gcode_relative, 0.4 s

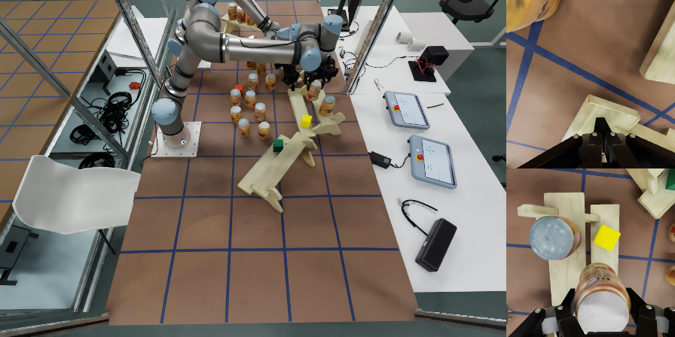R 733 -230 234, 0 0 -100, -99 -12 0, 65. L 669 -29 58, 26 -39 -88, 84 54 1, 0. Camera 428 -1130 1005, -1 49 -87, 100 0 -1

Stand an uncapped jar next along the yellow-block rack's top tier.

T1 G91 G1 X-0.7 Y-0.3 Z-0.6 A0.0 B0.0 C0.0 S24.8
T2 G91 G1 X0.0 Y0.0 Z0.0 A0.0 B0.0 C0.0 S0.3
